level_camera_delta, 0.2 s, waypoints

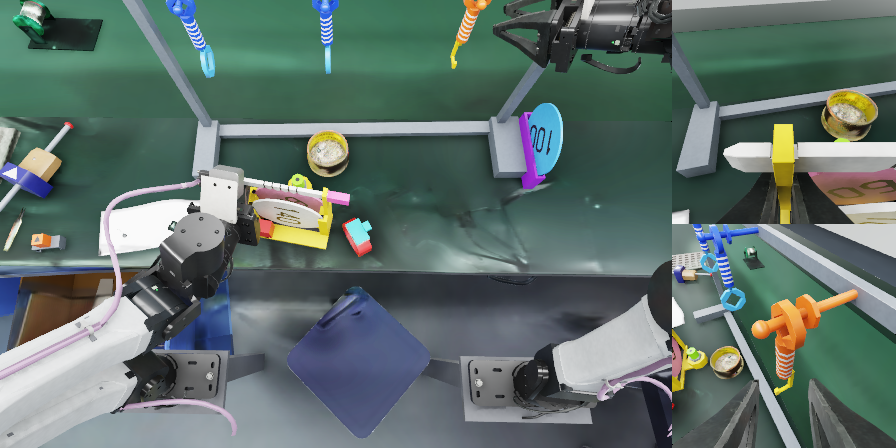R 222 402 407, -80 39 46, 49 -3 87, 31. L -164 582 247, 18 38 91, 98 0 -19, 7. Camera 715, -1 95 30, 100 2 0

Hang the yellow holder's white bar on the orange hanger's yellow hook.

R500500500500500500501 L499494500500500500493
